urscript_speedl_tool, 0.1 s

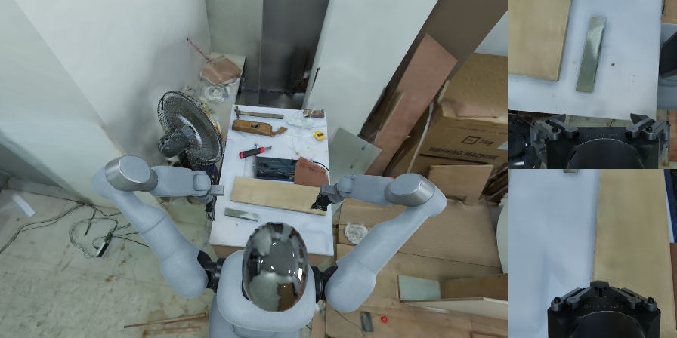R 315 1286 485, -34 94 4, 9 -1 100, 0. L -157 1243 454, 14 99 0, 0 0 -100, 101. Camera 1343, 2 88 48, 100 -2 0

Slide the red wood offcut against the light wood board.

speedl(in_tool([-0.002, -0.039, 0.016, -0.03, 0.01, -0.01]), a=5) # right
rq_move(255) # right
speedl(in_tool([0.000, 0.000, 0.000, 0.00, 0.00, 0.00]), a=5) # left
rq_move(1) # left
